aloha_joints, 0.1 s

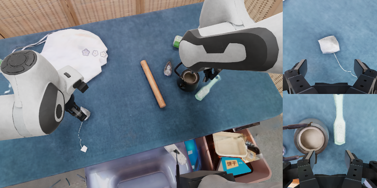R joints 1 -1 -3 -144 -7 135 16, 428 -283 135, -13 -8 -99, -84 -52 16, 50. L joints 6 -8 -13 -159 -4 152 1, 379 203 111, 0 0 -100, -76 -65 0, 76. Camera 140 5 747, 37 -8 -92, -19 -98 1
[0.098, -0.145, -0.234, -2.784, -0.076, 2.647, 0.012, 0.90, 0.010, -0.016, -0.052, -2.510, -0.129, 2.362, 0.281, 0.59]

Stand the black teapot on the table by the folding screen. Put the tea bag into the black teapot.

[0.112, -0.053, -0.252, -2.753, -0.039, 2.700, -0.102, 0.89, 0.007, 0.061, -0.055, -2.468, -0.158, 2.386, 0.223, 0.59]
